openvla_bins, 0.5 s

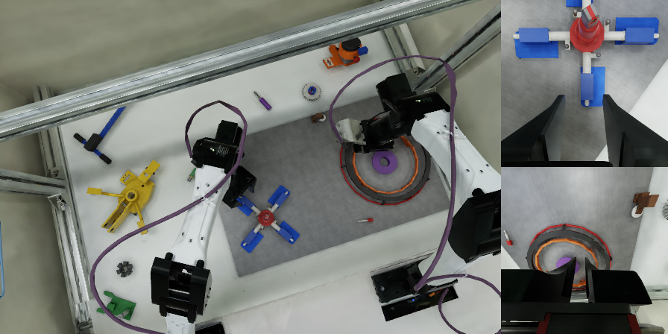R 306 -58 910, -34 26 90, -15 -96 22, 18. L -19 73 887, 11 30 95, -65 75 -16, 43. Camera 956, 0 -19 -98

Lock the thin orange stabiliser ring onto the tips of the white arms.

164 108 137 131 141 156 53 128 128 128 128 128 128 126
